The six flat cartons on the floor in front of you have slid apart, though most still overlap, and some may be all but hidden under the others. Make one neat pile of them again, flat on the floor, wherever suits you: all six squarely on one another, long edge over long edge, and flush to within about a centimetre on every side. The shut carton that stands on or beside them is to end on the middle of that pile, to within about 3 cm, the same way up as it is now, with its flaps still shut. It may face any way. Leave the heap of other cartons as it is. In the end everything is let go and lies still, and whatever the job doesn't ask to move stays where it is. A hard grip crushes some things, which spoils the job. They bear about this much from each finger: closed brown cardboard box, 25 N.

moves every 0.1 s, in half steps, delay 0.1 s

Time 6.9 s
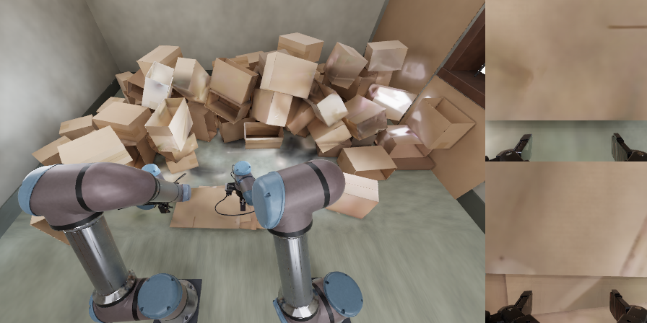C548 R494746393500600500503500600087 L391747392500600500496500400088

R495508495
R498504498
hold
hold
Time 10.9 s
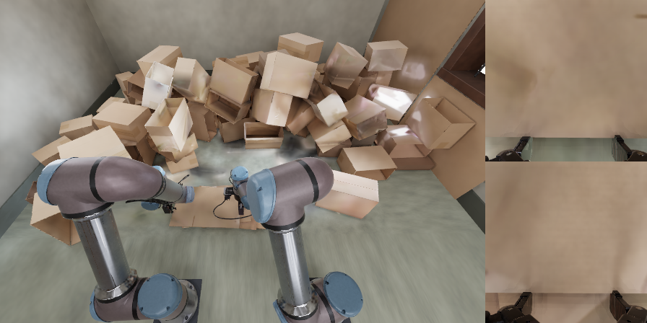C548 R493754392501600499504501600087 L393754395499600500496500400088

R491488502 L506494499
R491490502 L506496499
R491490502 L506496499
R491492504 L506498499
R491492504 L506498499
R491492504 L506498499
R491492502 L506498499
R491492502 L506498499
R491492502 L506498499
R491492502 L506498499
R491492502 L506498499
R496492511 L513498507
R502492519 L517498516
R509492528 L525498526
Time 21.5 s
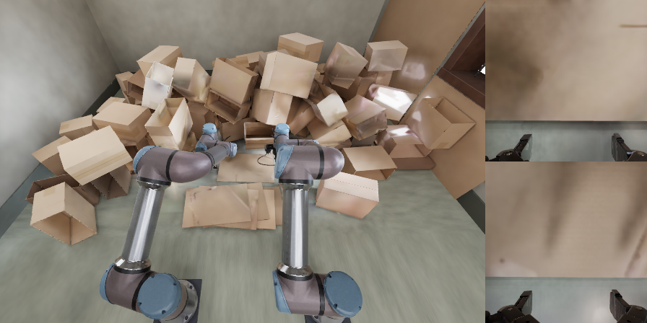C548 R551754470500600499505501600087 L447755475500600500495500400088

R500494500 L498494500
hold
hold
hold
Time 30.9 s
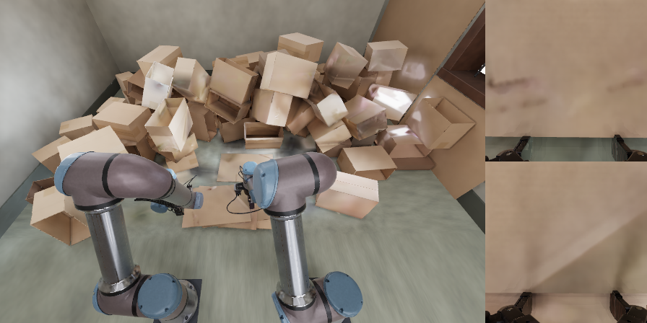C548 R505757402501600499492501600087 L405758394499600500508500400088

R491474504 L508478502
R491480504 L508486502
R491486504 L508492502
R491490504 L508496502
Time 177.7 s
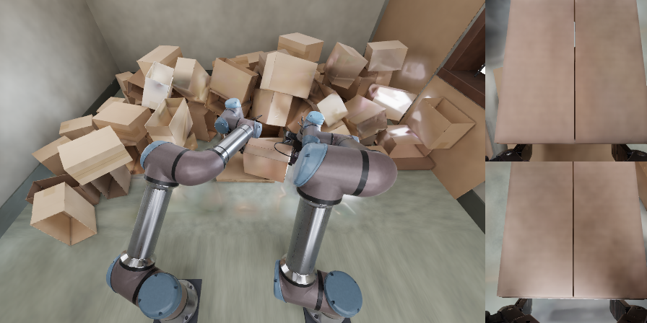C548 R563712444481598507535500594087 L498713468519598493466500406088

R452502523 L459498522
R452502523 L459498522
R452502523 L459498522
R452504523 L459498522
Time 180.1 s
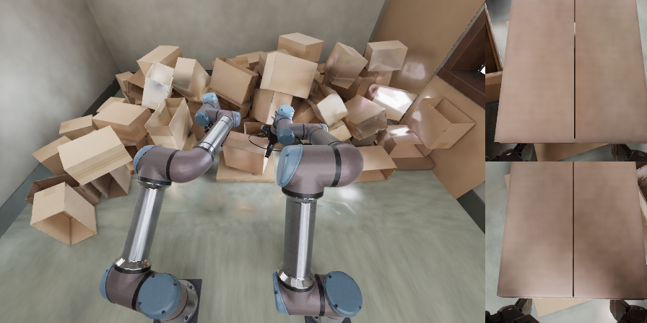C548 R532714460481598507535500594087 L467715484519598493466500406088

R491518504 L497514504
R493512503 L500508502
R494508501 L502506500
R498504500 L498504500
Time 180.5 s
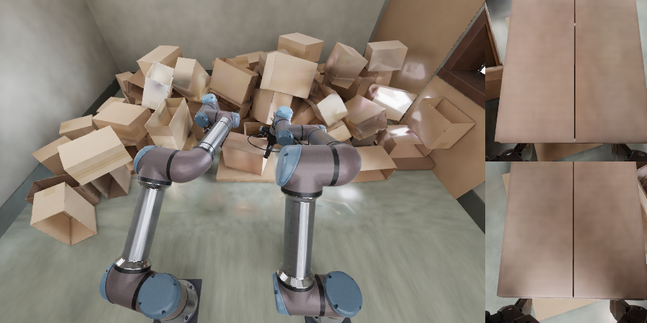C548 R532715461481598507535500594087 L466716484519598493466500406088

R502504498 L494504501
R509504496 L487502503
R516504493 L480502506
R526498491 L474496509
R535490489 L465490511
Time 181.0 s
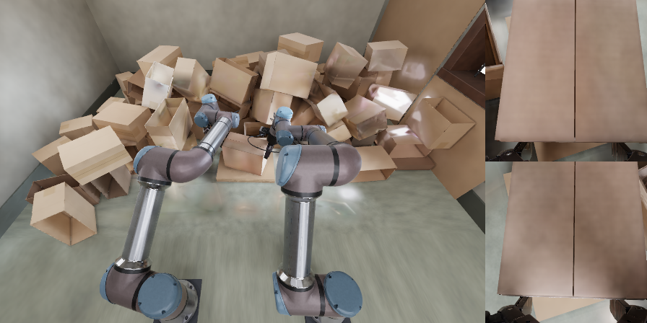C548 R532716460481598506534501594087 L466716485520598493466500406088

R533478490 L467480510
R526468491 L472470509
R520460494 L478462506
R515456497 L483456505
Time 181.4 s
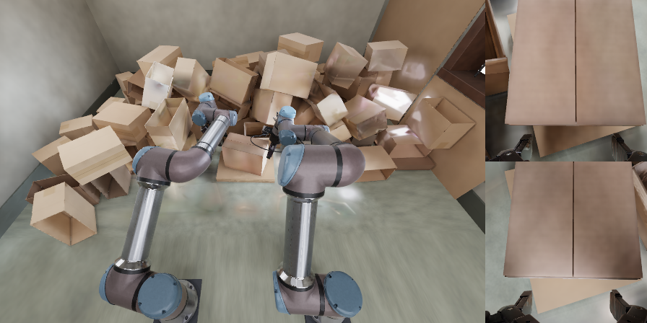C548 R535714459481598507534501594087 L463714486520598493466500406088

R513452498 L485454503
R510448500 L487452503
R510448500 L489450502
R510448500 L489448502
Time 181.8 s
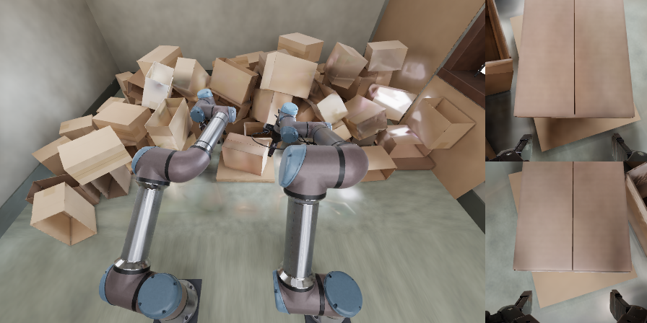C548 R536709458481598506534501594087 L462709486520598492466500406088

R510448500 L489446502
R508450500 L489446502
R508450500 L489446502
R508450502 L489448502
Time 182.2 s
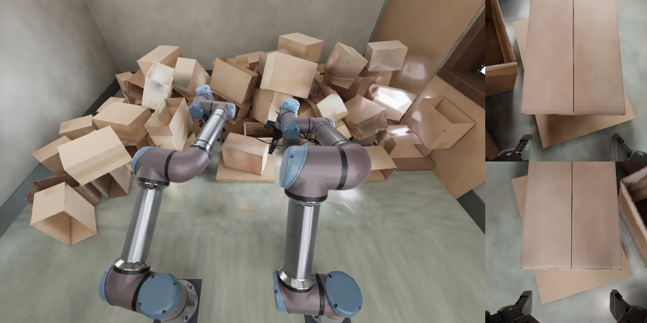C548 R537703458481598506534501594087 L461704487520598492466499406088

R508462502 L491460502
R506474501 L492470500
R506484501 L494482501
R506490501 L494490501
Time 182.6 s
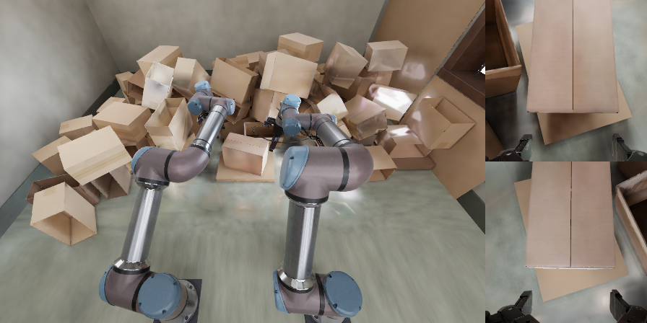C548 R537698458481598506534501594087 L461699487520598492466500406088

R505494503 L494494501
R504496503 L494496501
R504498503 L494498501
L496500499
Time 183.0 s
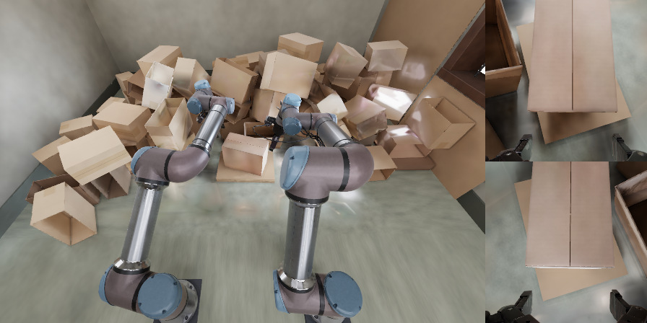C548 R538697458481598506534501594087 L460698487520598493466500406088

hold
hold
hold
hold
hold
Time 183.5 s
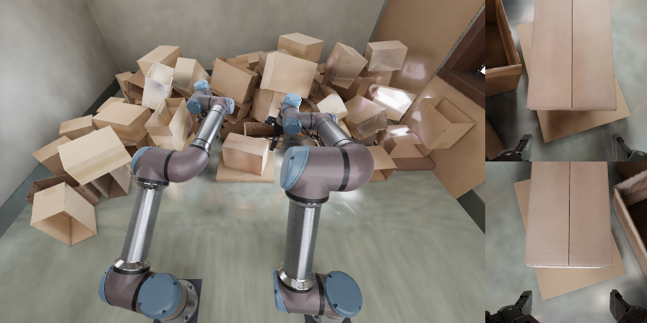C548 R538697458481598507534500594087 L460698487520598493466500406088

hold
hold
hold
hold
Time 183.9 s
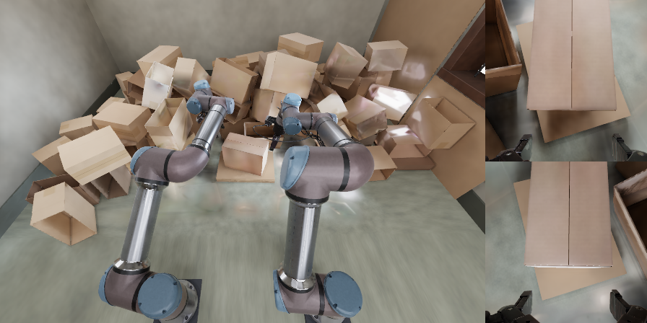C548 R538697458481598507534500594087 L460698487520598493466500406088

hold
hold
hold
hold
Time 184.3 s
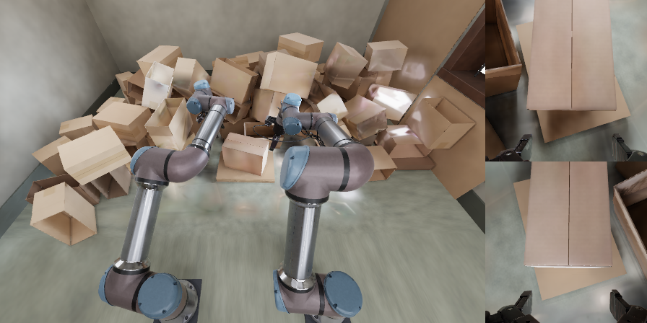C548 R538697458481598507534500594087 L460698487520598493466500406088

hold
hold
hold
hold
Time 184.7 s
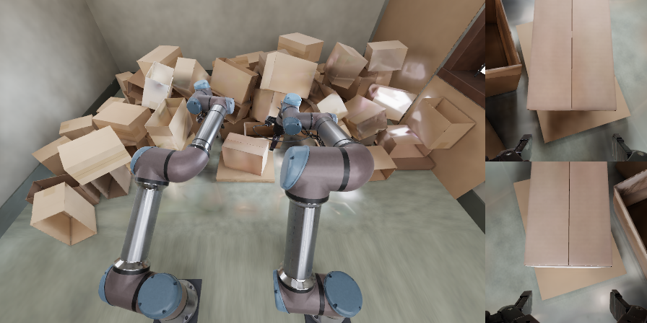C548 R538697458481598507534500594087 L460698487520598493466500406088

done
